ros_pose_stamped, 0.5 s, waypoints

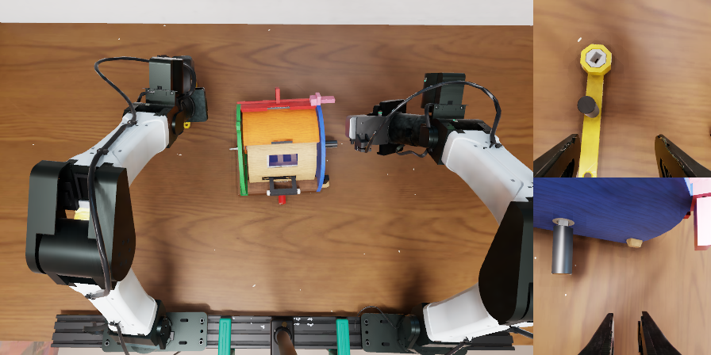R 417 -160 106, 46 56 -68, 81 5 59, 14. L 489 209 73, 63 -5 -77, 1 -100 7, 45. Camera 63 34 786, 32 0 -95, 1 -100 0
right_pose: {position: {x: 0.4171, y: -0.1598, z: 0.1060}, orientation: {x: 0.564, y: 0.724, z: 0.398, w: 0.011}}
right_gripper: {position: 0.0145}
left_pose: {position: {x: 0.4886, y: 0.2086, z: 0.0728}, orientation: {x: 0.941, y: 0.017, z: 0.335, w: 0.033}}
left_gripper: {position: 0.0450}

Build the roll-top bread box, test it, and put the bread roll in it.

right_pose: {position: {x: 0.4062, y: -0.1712, z: 0.0553}, orientation: {x: 0.568, y: 0.713, z: 0.377, w: -0.166}}
right_gripper: {position: 0.0000}
left_pose: {position: {x: 0.4959, y: 0.2293, z: 0.0619}, orientation: {x: 0.924, y: 0.069, z: 0.376, w: -0.031}}
left_gripper: {position: 0.0440}
